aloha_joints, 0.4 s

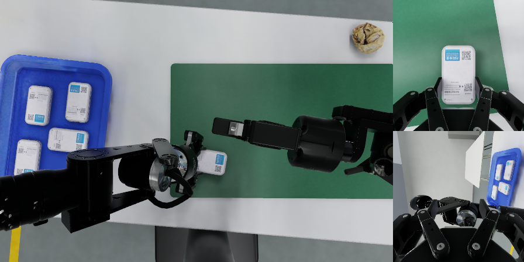R joints 44 -31 10 77 -48 28 35, 320 7 317, 14 99 -7, 1 -7 -100, 76. L joints -60 2 24 -72 -50 26 12, 240 26 41, -4 -34 -94, -99 12 0, 59. Camera 307 31 695, 1 1 -100, 4 -100 -1
[-1.051, 0.026, 0.411, -1.250, -0.877, 0.461, 0.209, 0.68, 0.775, -0.540, 0.179, 1.339, -0.836, 0.481, 0.611, 0.86]

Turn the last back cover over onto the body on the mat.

[-1.051, 0.026, 0.414, -1.248, -0.875, 0.458, 0.210, 0.60, 0.758, -0.687, 0.238, 1.371, -0.843, 0.595, 0.677, 0.86]
